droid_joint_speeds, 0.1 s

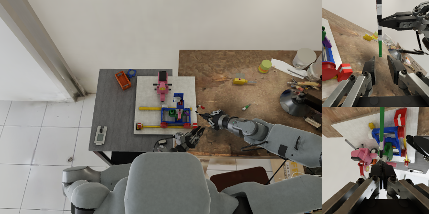R joints -90 -30 24 127 -116 -5 2, 418 -173 171, 48 59 -65, -87 40 -28, 5. L joints 41 -61 54 -111 -60 -26 -29, 369 -174 120, 71 -69 -12, -47 -60 65, 22. Camera -7 4 1229, 40 2 -91, 1 -100 -1

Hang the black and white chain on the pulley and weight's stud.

[0.00, 0.00, 0.01, 0.00, -0.01, 0.01, -0.02, 1.00, -0.12, -0.12, -0.08, 0.10, -0.15, 0.10, 0.03, 0.78]
